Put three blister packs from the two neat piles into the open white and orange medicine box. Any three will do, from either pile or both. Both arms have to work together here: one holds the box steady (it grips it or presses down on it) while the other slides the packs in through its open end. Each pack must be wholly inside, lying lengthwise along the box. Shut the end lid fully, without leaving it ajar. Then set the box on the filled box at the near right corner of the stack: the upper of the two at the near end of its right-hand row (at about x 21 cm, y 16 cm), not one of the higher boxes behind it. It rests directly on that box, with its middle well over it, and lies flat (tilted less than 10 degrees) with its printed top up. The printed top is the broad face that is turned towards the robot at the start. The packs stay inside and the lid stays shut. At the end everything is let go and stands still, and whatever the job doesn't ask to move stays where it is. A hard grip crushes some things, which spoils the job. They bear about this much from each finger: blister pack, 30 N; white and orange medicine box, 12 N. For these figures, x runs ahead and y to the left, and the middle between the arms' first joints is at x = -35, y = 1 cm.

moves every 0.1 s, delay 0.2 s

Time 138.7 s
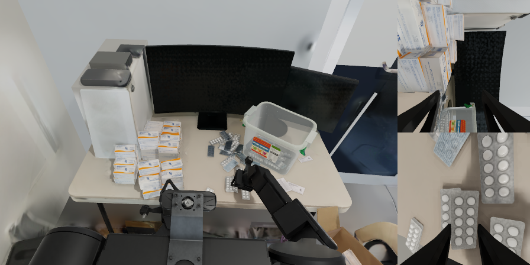C543 R542733409459586528589545494034e590677324 L473695385485504599502400504056e429704279

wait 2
R500500500500500500495
R500500500500500500495
R500500500500500500495
R500500500500500500506
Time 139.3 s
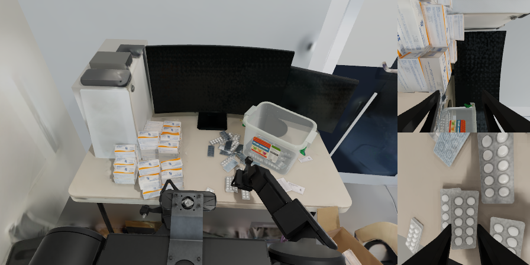C543 R542733409459586528589545494033e590677324 L473695385485504599502400504056e429704279

hold
R502494501
R504488502
R499485503501500495500
R494484504502499489500
R490486505503497485500
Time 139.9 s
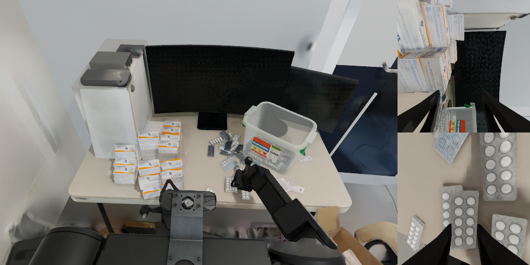C543 R542732408459587527590544493033e590677325 L473695385485504599502400504056e429704279

R487484508504497484500
R483484509503497484500
R481486507502497486500
R485488507503497491500
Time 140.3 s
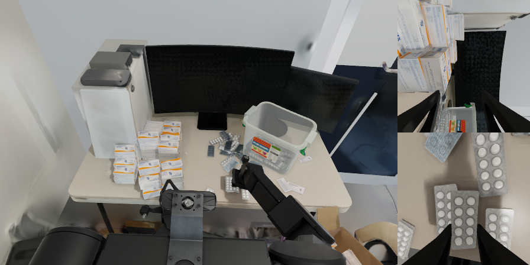C543 R542731408480595526597522491033e588675329 L473695385485504599502400504056e429704279

R489490507503498489500
R493492506501500484500
R488494507501498489500
R490498508502498494500
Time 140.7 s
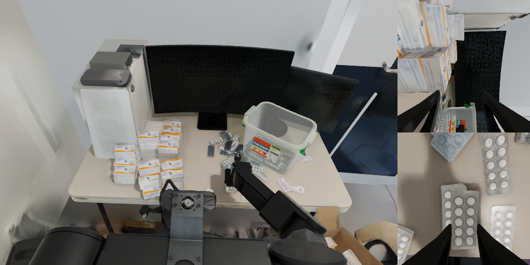C543 R540730408495597525599507492033e584674334 L473695385485504599502400504056e429704279

R503501506501500495500
R506500506501501497500
R503496507
R502495507
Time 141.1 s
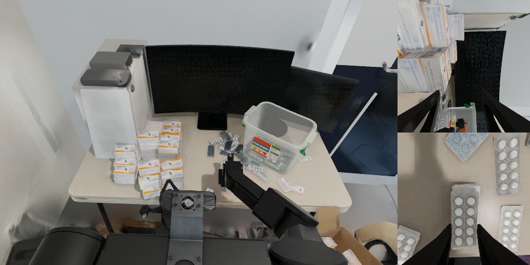C543 R535730408504597525600497494033e579673338 L473695385485504599502400504056e429704279

R502495506
R502495506
R501495506
R501497504
hold
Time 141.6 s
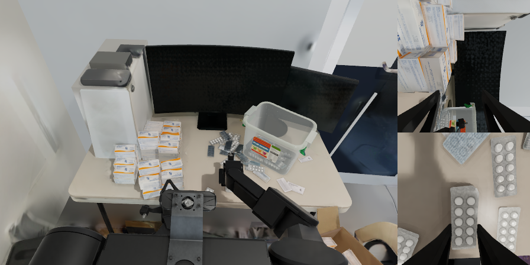C543 R536730409505597525600496493033e579672338 L473695385485504599502400504056e429704279

hold
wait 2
R499503499
R499507499
R499508498
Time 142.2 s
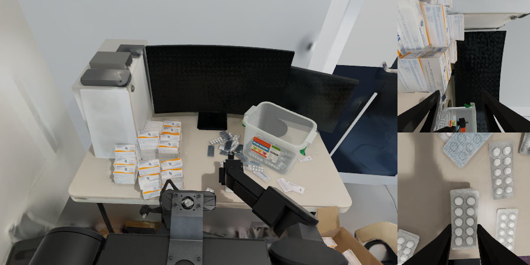C543 R536729410506596526600496493033e579672339 L473695385485504599502400504056e429704279

R500508497
R500506497
R500506497
R499505497
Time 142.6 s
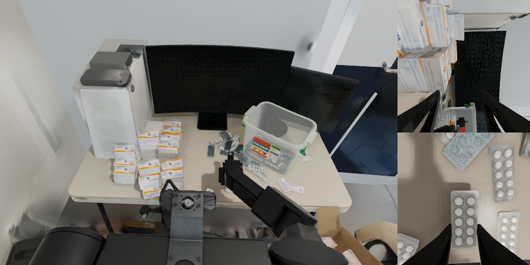C543 R536730411506596527600496493033e578672339 L473695385485504599502400504056e429704279

R500504496
R500504496498500501514
R500504496
R501503497
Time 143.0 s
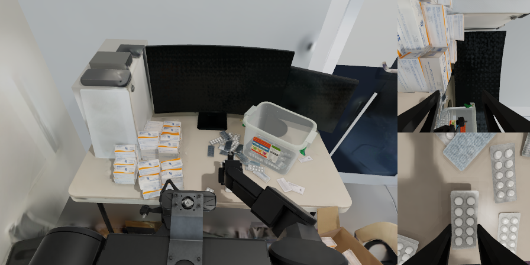C543 R536731411506596527600495493033e578672339 L473695385485504599502400504056e429704279

R501503497499500501492
R501503497499500501492
R501503497499500500494
R502501499
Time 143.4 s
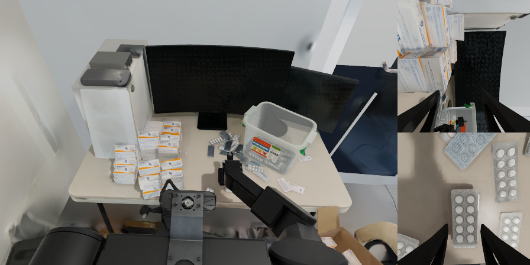C543 R536731410506596526600496494040e578672339 L473695385485504599502400504056e429704279

hold
hold
R502500500500500500510
R501500501500500500510
R500499501500500500507
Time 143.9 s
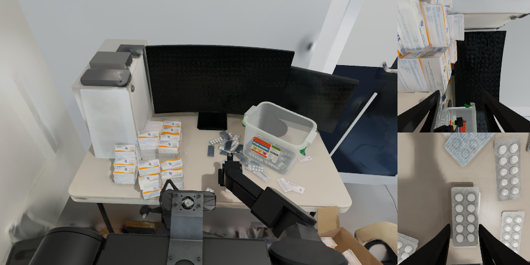C543 R536732410505596526600496494038e578673339 L473695385485504599502400504056e429704279

hold
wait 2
R501493501
R503486502501501499500
R511482498503500500500
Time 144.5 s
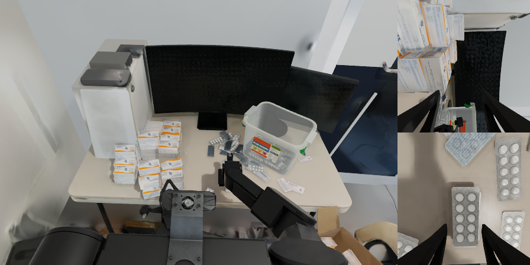C543 R535732410505596526600496494045e578673339 L473695385485504599502400504056e429704279

R519478494504499501500
R530484489504499502500e537491485
R528492487504499502500e534494482
R519497488503498500500
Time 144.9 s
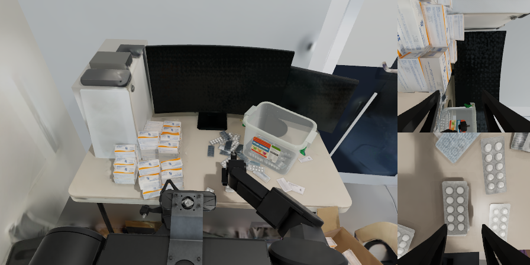C543 R539728408505597525600496493045e582671337 L473695385485504599502400504056e429704279

R511499490503498501500
R509497492503499502500
R514497492
R514498493
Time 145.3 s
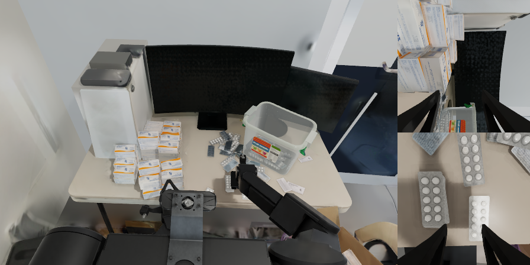C543 R547727404504596529600498493045e591670332 L473695385485504599502400504056e429704279

R508498495
R505500496
R504502497
R504503497
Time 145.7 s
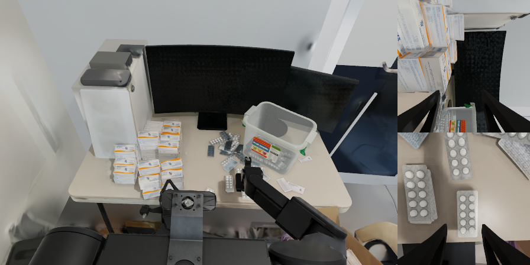C543 R552728401503596529600499493045e595670328 L473695385485504599502400504056e429704279

R506505497
R506504498
R506502498
R506501499
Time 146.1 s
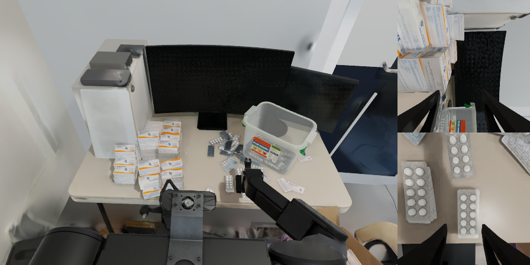C543 R552729401502595530600500494045e595671327 L473695385485504599502400504056e429704279

R506501499
R506501499
R505500499
R502500500
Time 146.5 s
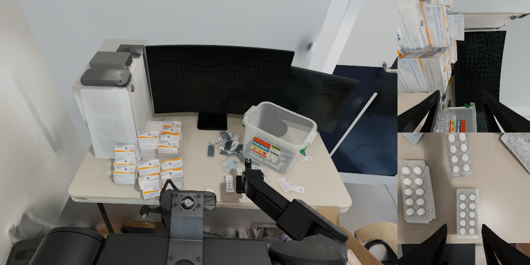C543 R552730400502595530600500494045e596671326 L473695385485504599502400504056e429704279

hold
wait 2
R499506502501499501500
R497513505
R499516502
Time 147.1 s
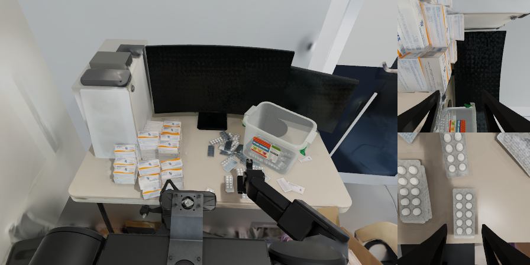C543 R553730401502595531600500494045e596671326 L473695385485504599502400504056e429704279

R498514500
R491508500
R489506500
R489505500499499501495
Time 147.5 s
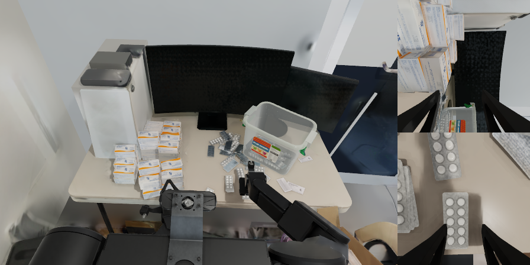C543 R556734401503595531600499493045e596672325 L473695385485504599502400504056e429704279

R489505499499499501495
R490504499499499501492
R492504498499499501492
R492504498499500501493
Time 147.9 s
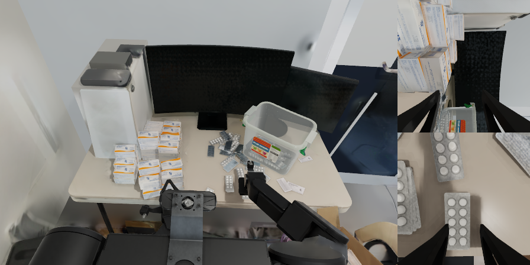C543 R556734402503595532600499494041e596672325 L473695385485504599502400504056e429704279

R493504498
R494504498
R495504499
R496503499
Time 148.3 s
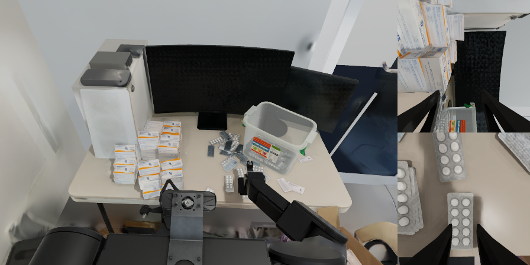C543 R555734402502595532600500493032e595672326 L473695385485504599502400504056e429704279

R496503498499499500495
R496503498499499500495
R498503498499499500492
R499503498499500500492
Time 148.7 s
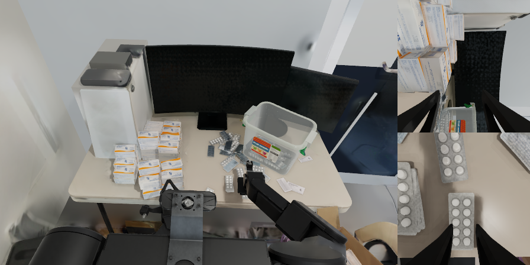C543 R554734402502595532600500494029e595673326 L473695385485504599502400504056e429704279

R499503498499500500495
R498503498499499500492
R498503498499499500492
R498503498499500500492
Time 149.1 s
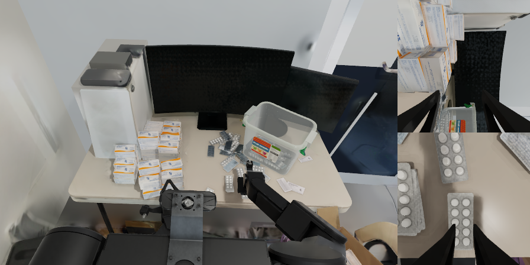C543 R554734402502595532600500493023e595673326 L473695385485504599502400504056e429704279

R498503497499500500493
R498503497499499500494
R498503497499499500495
R498503497499499500495
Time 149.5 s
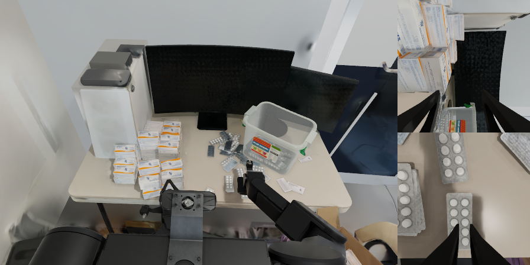C543 R554734403502595532600501493012e595673326 L473695385485504599502400504056e429704279

R498503497499500500495
R498503497
R497504497
R498503497
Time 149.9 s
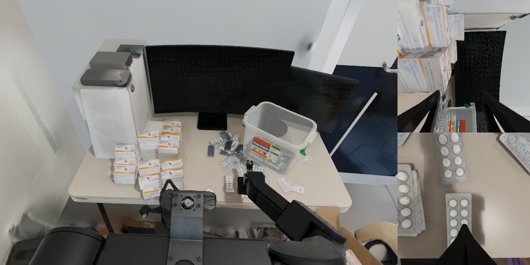C543 R554734403502595532600501493000e595673326 L473695385485504599502400504056e429704279

R498503497
R499497497
R501492498499499499500
R500485499
R501479501
R492475506503500499500
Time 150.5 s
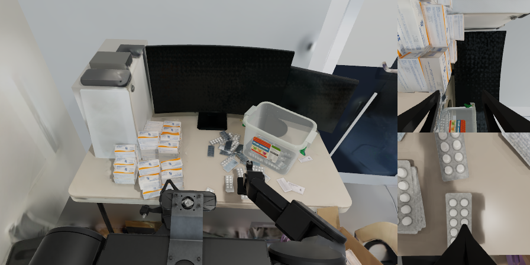C543 R554734401501596529600501493000e595672326 L473695385485504599502400504056e429704279

R487470512505502499500
R477473518506503500500
R467476521507503501500
R472481517505501501500
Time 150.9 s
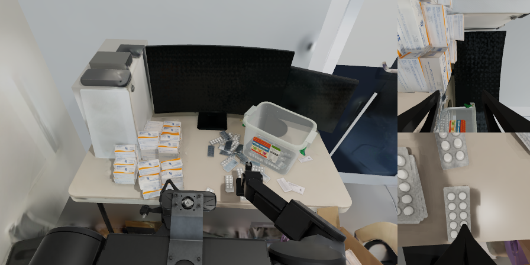C543 R552732399505597525599498489000e593672327 L473695385485504599502400504056e429704279

R483485515504502500500
R494486516504504499500
R490486516504503500500
R488486516505502500500
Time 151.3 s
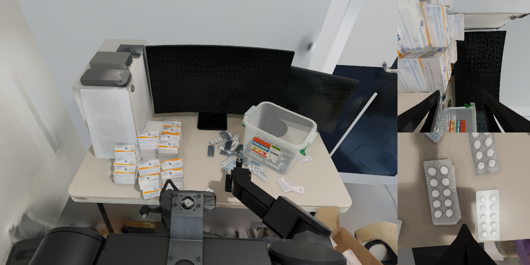C543 R542730401504596527599500486000e587674332 L473695385485504599502400504056e429704279

R492486516505502499500
R498486514504501499500
R499487514504501499500
R499488514505502499500
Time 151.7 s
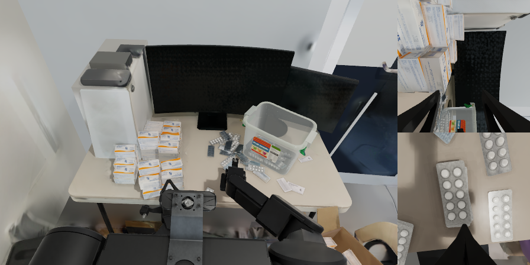C543 R537731402505596527598500483000e582675334 L473695385485504599502400504056e429704279

R496490514505501500500
R496491513504501500500
R500491511503502500500
R502490511503501500500
